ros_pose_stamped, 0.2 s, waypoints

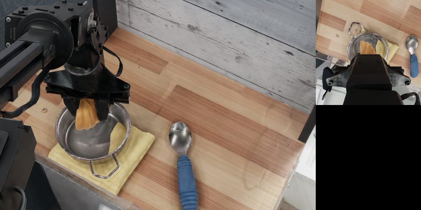R 251 103 83, 0 2 -100, 39 -92 -2, 25. Camera 12 -137 609, 46 27 -85, 52 -86 0
pose: {position: {x: 0.2508, y: 0.1029, z: 0.0830}, orientation: {x: -0.980, y: -0.197, z: 0.001, w: 0.008}}
gripper: {position: 0.0247}

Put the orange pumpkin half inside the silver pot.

pose: {position: {x: 0.2506, y: 0.1036, z: 0.0713}, orientation: {x: -0.980, y: -0.201, z: -0.003, w: 0.006}}
gripper: {position: 0.0000}
